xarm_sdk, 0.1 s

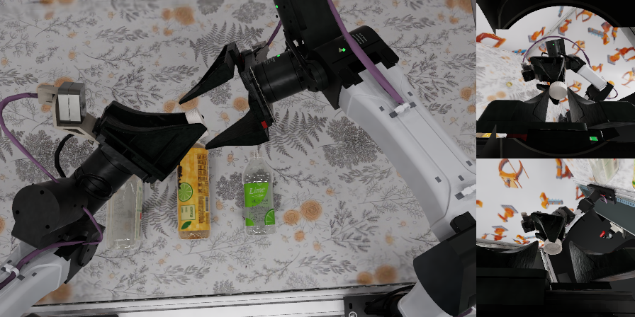R 317 18 273, -23 93 -29, -73 -37 -58, 69. L 310 31 286, 59 -75 30, -59 -15 80, 40. Camera 166 -17 777, 18 -2 -98, -7 -100 1
right.set_servo_cartesian([317.3, 18.4, 273.3, -116.7, 49.4, -6.6])
right.set_gripper_position(620)
left.set_servo_cartesian([310.2, 31.4, 285.9, 69.6, -31.8, 49.3])
left.set_gripper_position(356)

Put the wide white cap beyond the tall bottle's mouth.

right.set_servo_cartesian([324.1, -7.0, 276.5, -118.2, 48.6, -7.4])
right.set_gripper_position(624)
left.set_servo_cartesian([307.6, 56.2, 262.2, 78.0, -34.4, 45.7])
left.set_gripper_position(0)
